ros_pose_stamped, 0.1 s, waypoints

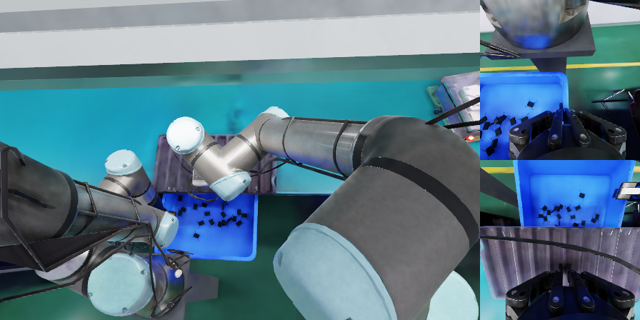R 348 175 27, 21 -1 -98, 0 100 0, 12. L 161 339 -72, -35 -6 -94, 1 100 -7, 5. Camera 2 3 867, 38 10 -92, 4 -99 -9
right_pose: {position: {x: 0.3476, y: 0.1752, z: 0.0265}, orientation: {x: 0.001, y: 0.994, z: -0.002, w: 0.107}}
right_gripper: {position: 0.0117}
left_pose: {position: {x: 0.1608, y: 0.3390, z: -0.0718}, orientation: {x: -0.009, y: -0.984, z: 0.034, w: 0.175}}
left_gripper: {position: 0.0054}

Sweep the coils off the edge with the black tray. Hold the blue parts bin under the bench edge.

right_pose: {position: {x: 0.3436, y: 0.1750, z: 0.0285}, orientation: {x: 0.001, y: 0.994, z: -0.001, w: 0.108}}
right_gripper: {position: 0.0001}
left_pose: {position: {x: 0.1610, y: 0.3381, z: -0.0718}, orientation: {x: -0.001, y: -0.984, z: 0.036, w: 0.174}}
left_gripper: {position: 0.0003}
